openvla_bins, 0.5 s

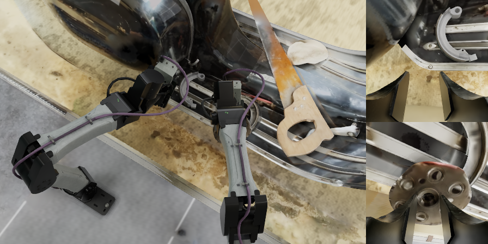R 159 11 1053, 25 -6 97, 97 5 -25, 34. L -68 -114 1033, 36 -50 79, 85 53 -5, 47. Camera 1336, 0 -39 -92

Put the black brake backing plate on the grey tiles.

123 182 112 127 118 137 46 166 113 163 139 119 128 90
